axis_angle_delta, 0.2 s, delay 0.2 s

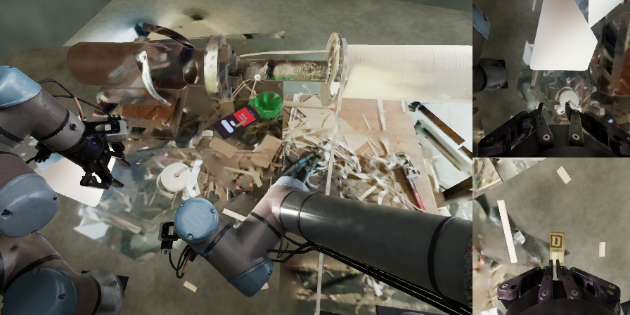R 185 136 24, 7 15 -99, -91 42 0, 9. L 292 340 189, 0 -17 -98, 100 -2 0, 51. Camera 56 -22 759, 47 12 -87, 12 -99 -7

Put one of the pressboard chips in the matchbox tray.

right position: 0.0 -0.1 0.0; rotation: 1.00 0.05 0.02 0.4; gripper: 2.2
left rotation: 0.40 0.75 0.52 0.1; gripper: 5.1
